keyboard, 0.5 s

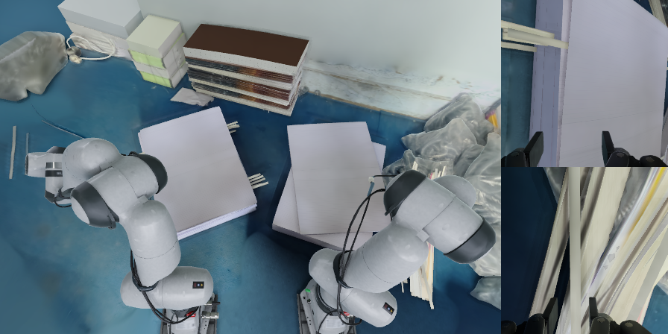R 682 1192 329, 22 97 12, 98 -22 0, 34. L -515 1051 568, 59 72 36, 64 -70 32, 60. Camera 1237, 0 88 47, 100 1 0

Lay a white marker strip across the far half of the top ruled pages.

R> x1
